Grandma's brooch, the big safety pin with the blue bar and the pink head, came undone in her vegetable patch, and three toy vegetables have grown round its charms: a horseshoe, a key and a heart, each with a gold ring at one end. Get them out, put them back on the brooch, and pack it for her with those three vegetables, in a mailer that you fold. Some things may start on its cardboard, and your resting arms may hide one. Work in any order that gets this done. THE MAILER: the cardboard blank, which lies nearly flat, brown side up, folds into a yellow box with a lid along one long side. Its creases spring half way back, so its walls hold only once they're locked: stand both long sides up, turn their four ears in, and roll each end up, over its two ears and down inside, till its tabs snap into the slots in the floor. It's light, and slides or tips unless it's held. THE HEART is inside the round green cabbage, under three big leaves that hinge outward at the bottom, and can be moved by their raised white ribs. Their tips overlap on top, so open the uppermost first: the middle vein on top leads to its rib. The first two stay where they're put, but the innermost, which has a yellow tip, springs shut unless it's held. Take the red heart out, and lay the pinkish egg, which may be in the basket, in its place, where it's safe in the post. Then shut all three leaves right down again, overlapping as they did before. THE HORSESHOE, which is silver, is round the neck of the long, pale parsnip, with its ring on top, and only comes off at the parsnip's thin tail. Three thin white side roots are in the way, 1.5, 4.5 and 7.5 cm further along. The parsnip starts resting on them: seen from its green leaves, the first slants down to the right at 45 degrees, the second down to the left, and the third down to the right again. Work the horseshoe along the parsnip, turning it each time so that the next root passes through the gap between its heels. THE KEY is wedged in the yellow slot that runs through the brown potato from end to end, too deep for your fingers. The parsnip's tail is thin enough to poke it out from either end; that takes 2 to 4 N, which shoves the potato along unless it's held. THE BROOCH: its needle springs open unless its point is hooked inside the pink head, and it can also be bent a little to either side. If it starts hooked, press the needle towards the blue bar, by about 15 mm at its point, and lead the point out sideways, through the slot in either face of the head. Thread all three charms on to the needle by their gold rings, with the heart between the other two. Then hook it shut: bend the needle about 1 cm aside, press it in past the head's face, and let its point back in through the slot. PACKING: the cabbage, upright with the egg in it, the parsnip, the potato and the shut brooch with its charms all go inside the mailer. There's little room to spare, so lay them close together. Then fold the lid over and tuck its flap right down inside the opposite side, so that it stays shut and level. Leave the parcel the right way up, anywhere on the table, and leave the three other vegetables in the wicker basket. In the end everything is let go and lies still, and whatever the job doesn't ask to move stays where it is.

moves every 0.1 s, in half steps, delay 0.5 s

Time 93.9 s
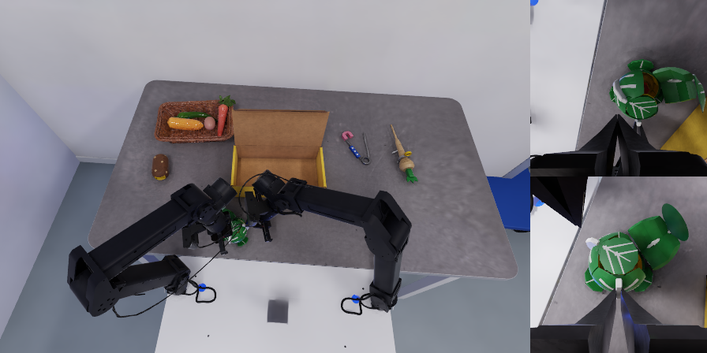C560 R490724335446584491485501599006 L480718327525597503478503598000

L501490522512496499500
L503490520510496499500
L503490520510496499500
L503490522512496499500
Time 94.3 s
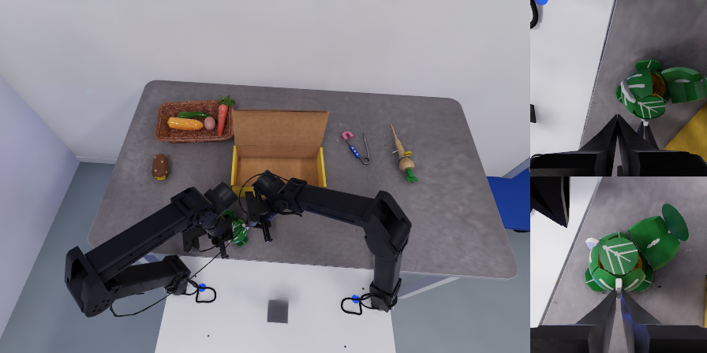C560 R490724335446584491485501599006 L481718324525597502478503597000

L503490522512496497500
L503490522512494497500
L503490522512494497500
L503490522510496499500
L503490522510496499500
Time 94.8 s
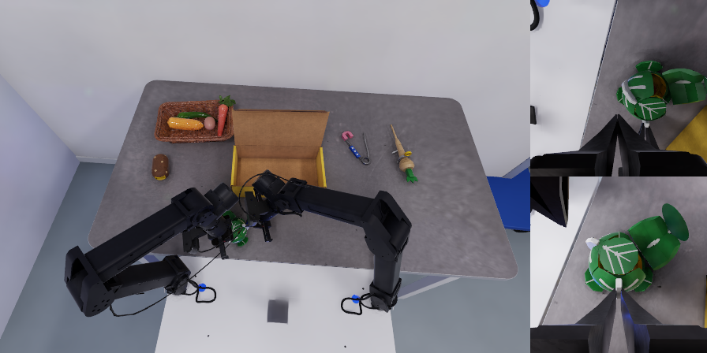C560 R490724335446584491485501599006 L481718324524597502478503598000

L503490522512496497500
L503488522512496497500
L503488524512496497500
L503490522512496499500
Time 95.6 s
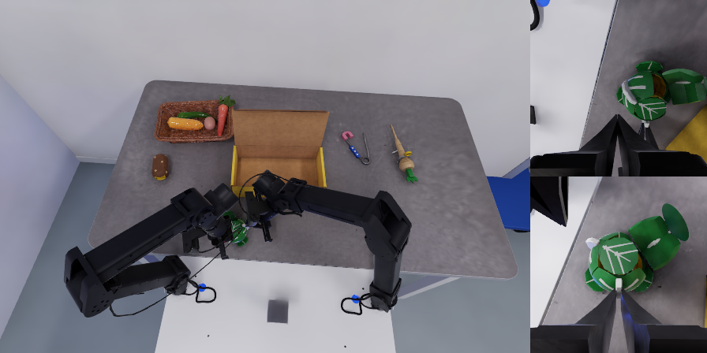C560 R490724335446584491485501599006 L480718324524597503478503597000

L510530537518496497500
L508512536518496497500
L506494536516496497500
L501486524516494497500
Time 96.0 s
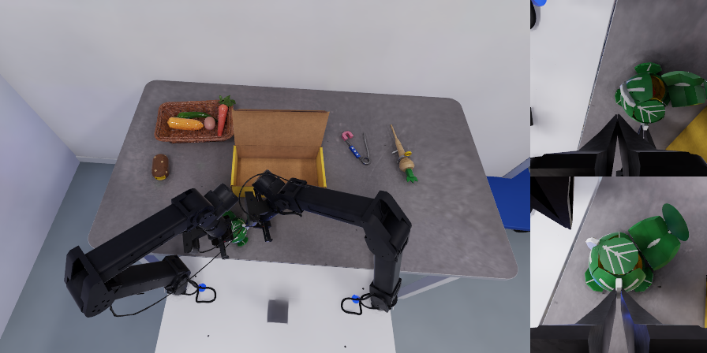C560 R490724335446584491485501599006 L480721325524597503477503597000

L499486512516494497500
L498490502514494499500
L498494498512496499500
L496494502510494499500
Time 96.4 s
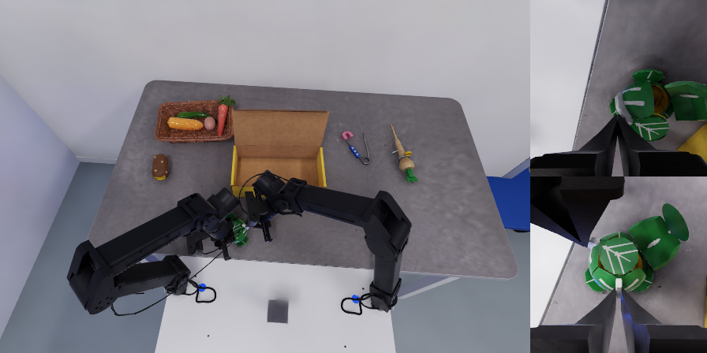C560 R490724335446584491485501599006 L481727326524597504476502597000

L499492510510494497500
L501494510510494497500
L502496508510496497500
L502496508512496497500
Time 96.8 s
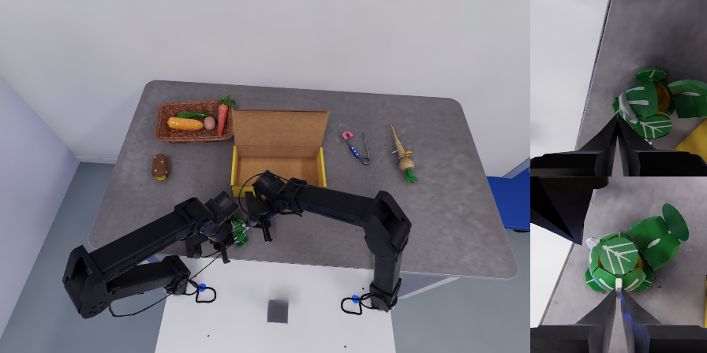C560 R490724335446584491485501599006 L481727324525597507477499597000

L502496508512494497500
L503494514512494497500
L505492520510494497500
L505490522510496497500
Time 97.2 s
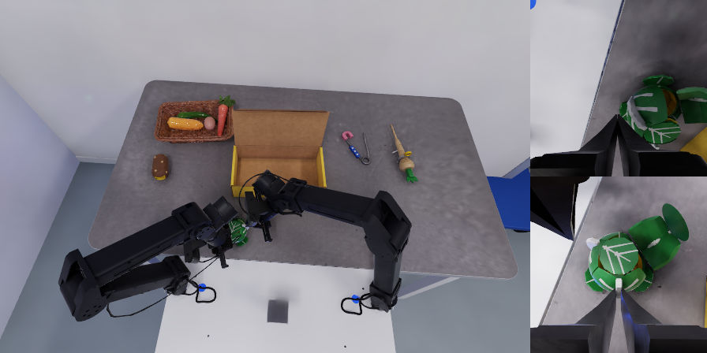C560 R490724335446584491485501599006 L480727321525597506477500597000

L505490522510496497500
L507488522512496497500
L507488522512494497500
L505488522512494497500
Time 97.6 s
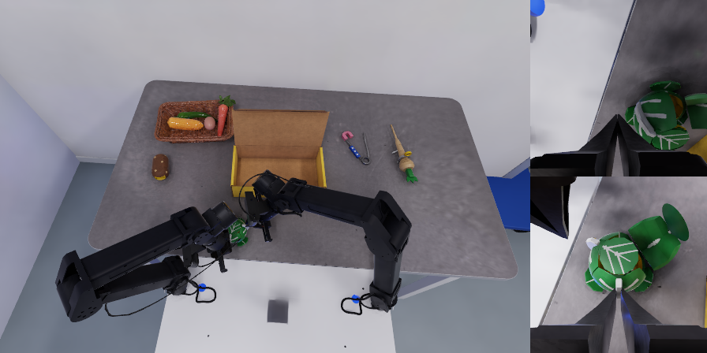C560 R490724335446584491485501599006 L479728319525597507477499597000

L505488522510496495500
L505488522510496495500
L507490522510496497500
L507490520510496497500
L507488522512496497500
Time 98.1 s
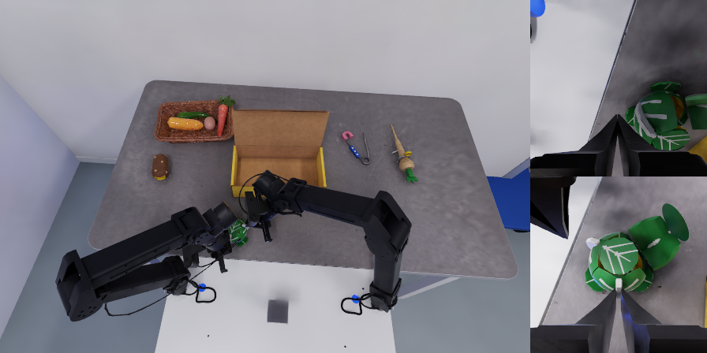C560 R490724335446584491485501599006 L479729319524597507477499597000

L507488522512496495500
L507488522510496495500
L507488522510496495500
L507488522510496497500
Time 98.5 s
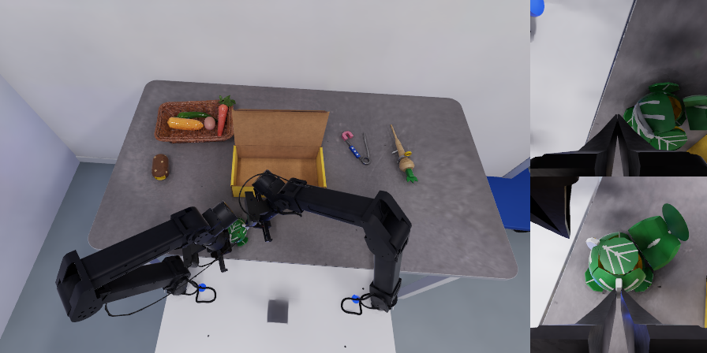C560 R490724335446584491485501599006 L479729320524597507476499597000

L505446516512496497500
L502404508512496495500
L508412538510496495500
L510444565508494501500
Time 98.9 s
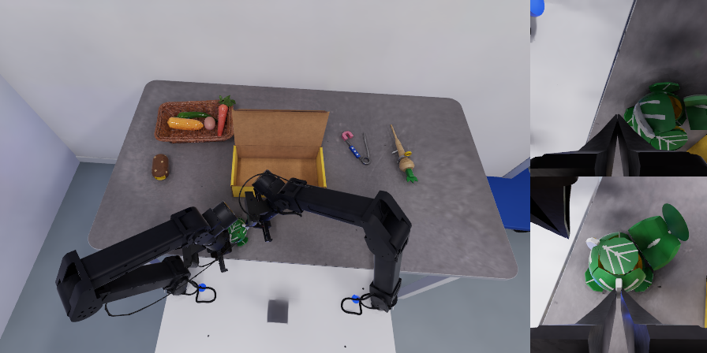C560 R490724335446584491485501599006 L479729320524597507476499597000

L514464569508496500500
L519476575512500497500
L519488583512500497500
L522492589512500497500
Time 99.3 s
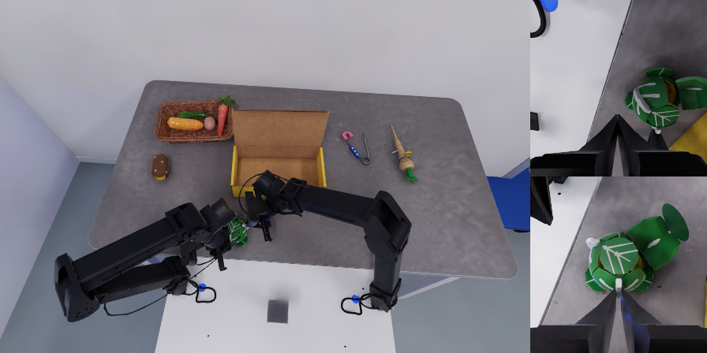C560 R490724335446584491485501599006 L479719320525596508476499597000

L516506565512500495500
L508522538512500497500
L505532524512498497500
L506536526512498497500
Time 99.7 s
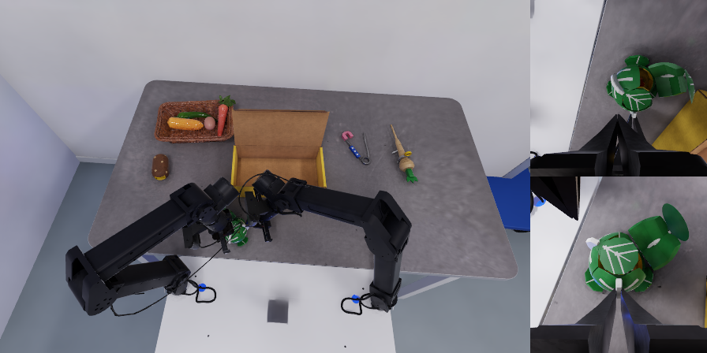C560 R490724335446584491485501599006 L481715329523597507474499597000

L506518526514498497500
L506498526514496497500
L498490496512496497500
L490492465512496499500
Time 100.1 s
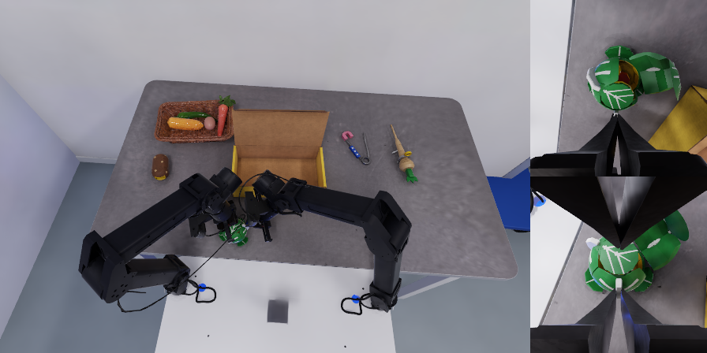C560 R490724335446584491485501599006 L483720336523597506475500597000

L488492471510496499500
L486492471510494499500
L486494461510494499500
L488492469508492500500
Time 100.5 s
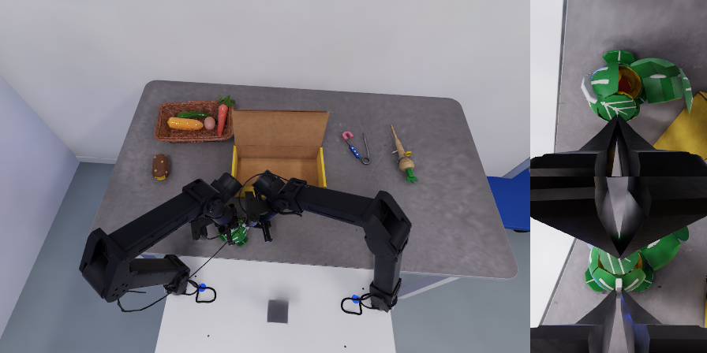C560 R490724335446584491485501599006 L483724335524597507476499597000

L496492498508492500500
L501490516510492497500
L507464542512494497500
L508436566512496499500
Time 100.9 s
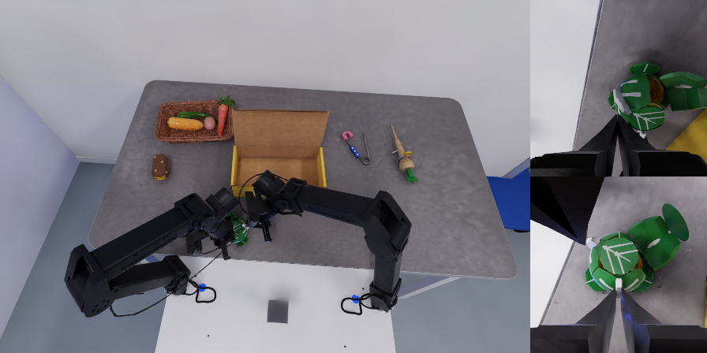C560 R490724335446584491485501599006 L481724325526596507478499598000

L506440570512498497500
L497464554510500499500
L495478540508500500500
L497480540510498499500
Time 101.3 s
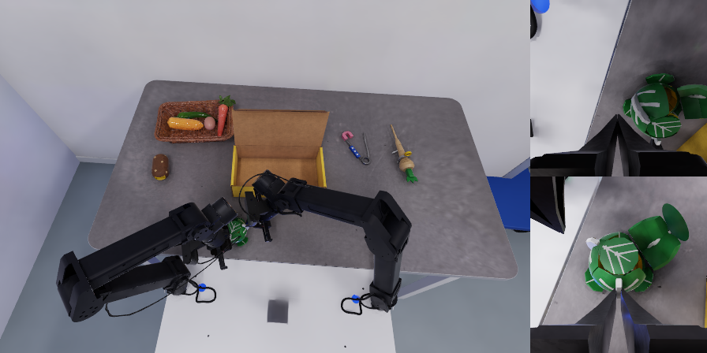C560 R490724335446584491485501599006 L479724321525597506476500597000

L498480538512498497500
L500482536512498497500
L500480534512498499500
L498482534510498499500
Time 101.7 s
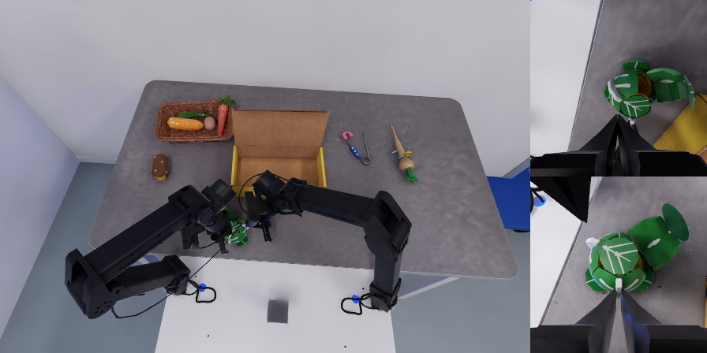C560 R490724335446584491485501599006 L479717329524597507474499597000

L498482536512498499500
L500484530512498499500
L501486524512498499500
L499486522510498499500
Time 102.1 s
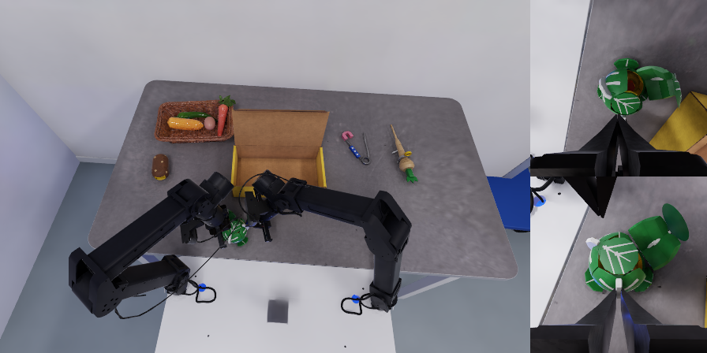C560 R490724335446584491485501599006 L478716332524597507474499597000

L499488522510498499500
L499488522512498499500
L501488522512496499500
L501488522512496499500
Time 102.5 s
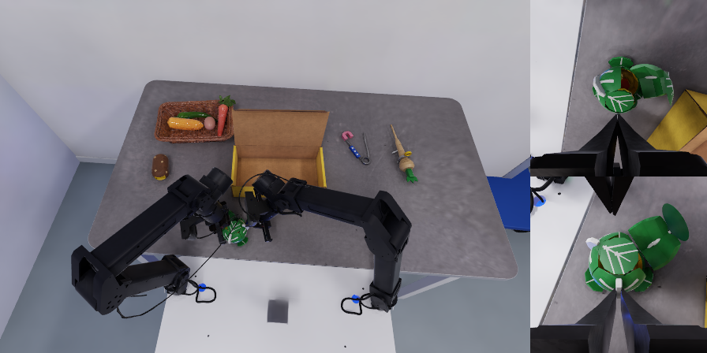C560 R490724335446584491485501599006 L478715334524597507475499597000

L501488522512496499500
L501488522512496499500
L501488522512496499500
L501488522510496499500
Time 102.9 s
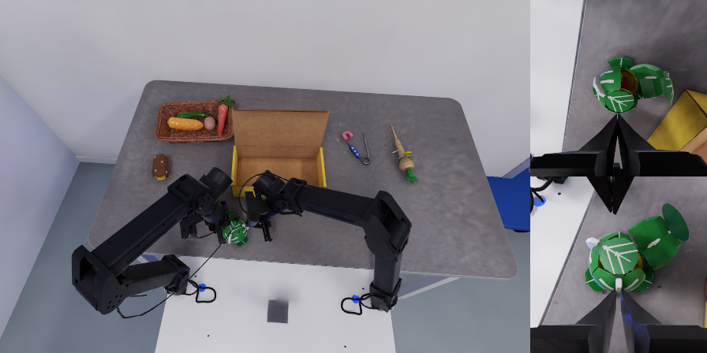C560 R490724335446584491485501599006 L478715334524597507475499597000

L501488522510498499500
L501488522512498499500
L499488522512496499500
L499488522512496499500
L501488522512496499500
L501488522512496499500
L501488522510496499500
L510512505510496497500
L519534489512496497500
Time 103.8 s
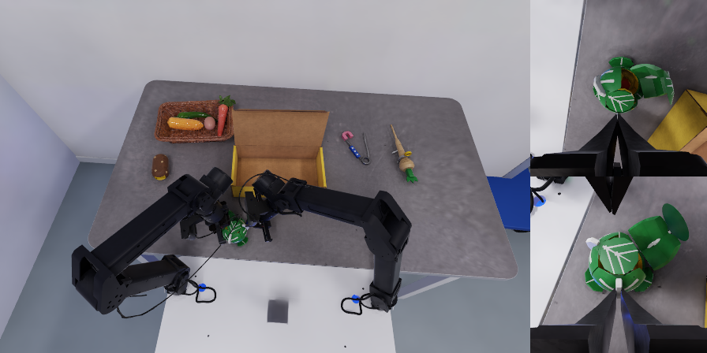C560 R490724335446584491485501599006 L478715334524597507476499597000

L523542487512494497500
L516532507514492497500
L509528523514492497500
L508512528512494497500
L508498528512496497500
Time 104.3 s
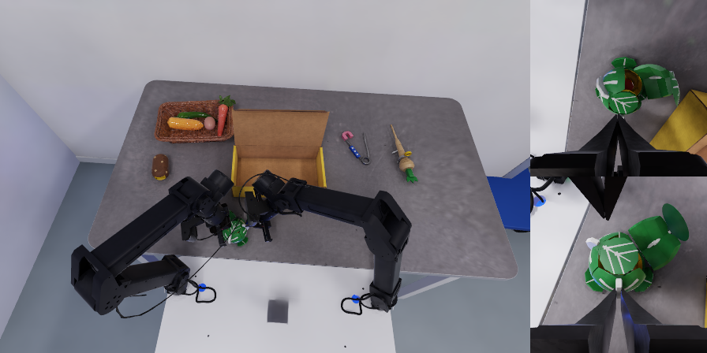C560 R490724335446584491485501599006 L479717331524597506477500597000

L501490518514494499500
L498486506516494499500
L496490498514494499500
L496494496510494499500
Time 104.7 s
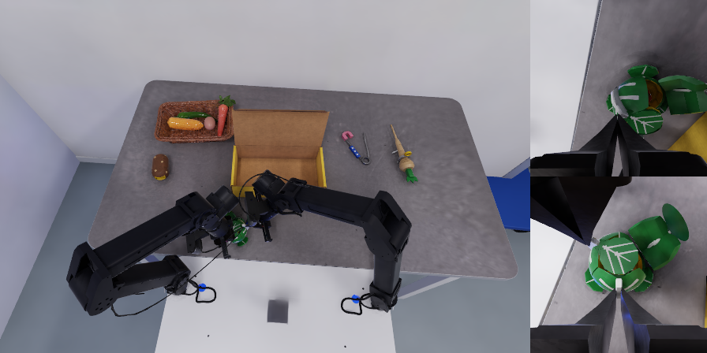C560 R490724335446584491485501599006 L481726327524597505477501597000

L498494500510494497500
L501492510510494497500
L501494512510494497500
L501496510510496497500
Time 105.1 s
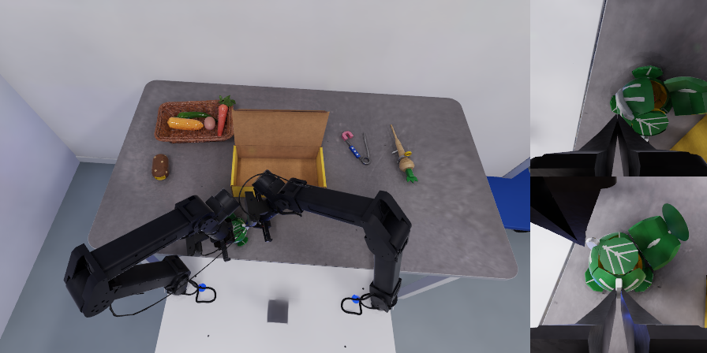C560 R490724335446584491485501599006 L481726325525597507477499597000

L500498508512496497500
L502498508512496497500
L503496512512494497500
L505490518510494497500
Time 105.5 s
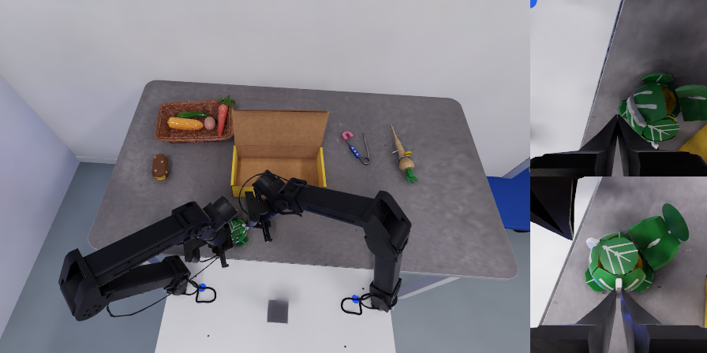C560 R490724335446584491485501599006 L480726322525597507476499597000

L507488522510494497500
L507488522510496497500
L507488522512496495500
L507486522512496495500
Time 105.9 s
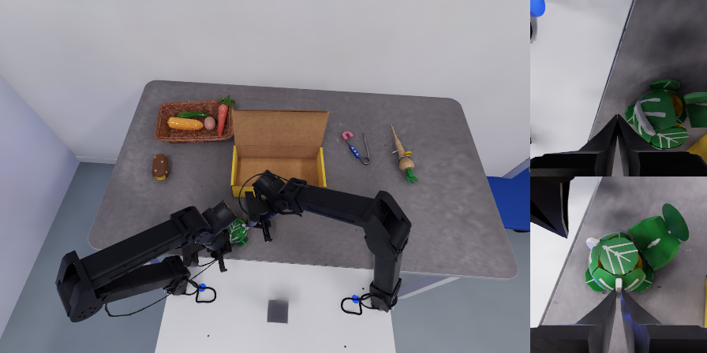C560 R490724335446584491485501599006 L479728319525597506477499597000

L507488522512496495500
L507488522512496497500
L507488522510496497500
L507488524510494497500
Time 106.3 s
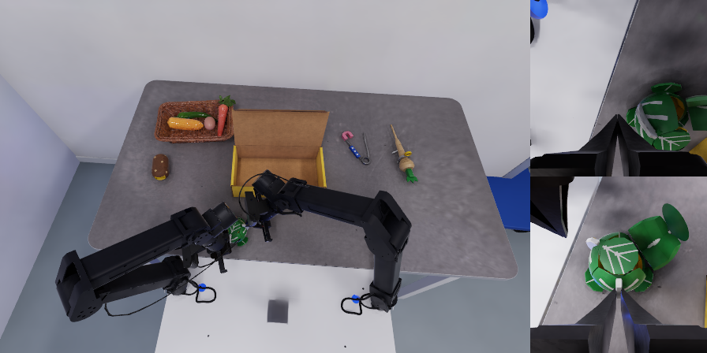C560 R490724335446584491485501599006 L479728319524597506477500597000

L507488522512494495500
L507486522512496495500
L507488522512496495500
L507488522510496497500
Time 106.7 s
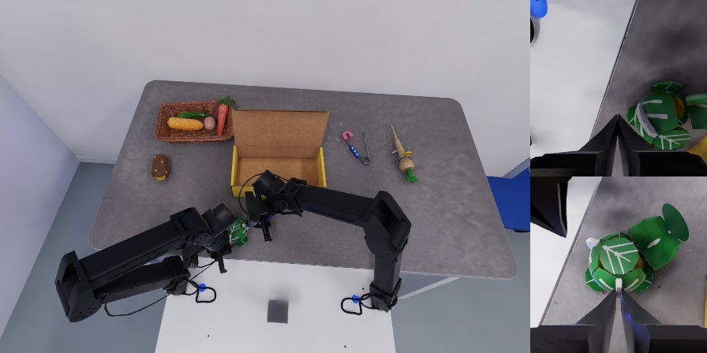C560 R490724335446584491485501599006 L479728319524597507477499597000

L507488522510496497500
L507488522510496497500
L507486524512496495500
L505446518512494495500
